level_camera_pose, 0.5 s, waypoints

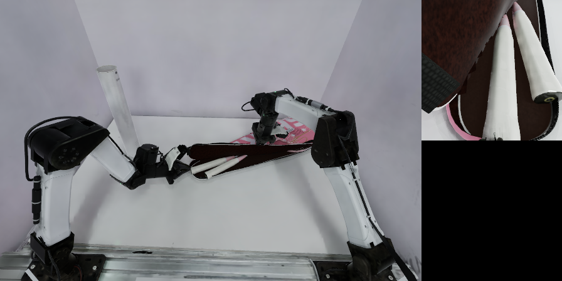R 215 585 645, -3 99 16, -18 -16 97, 2. L -90 622 542, 79 42 45, 49 0 -87, 8. Camera 658, 1 66 75, 100 -1 0
R554646411497599516482484597002 L478655385579542545549500413008

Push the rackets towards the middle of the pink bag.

R554646411497599516482484597000 L488658393577544547552499415008
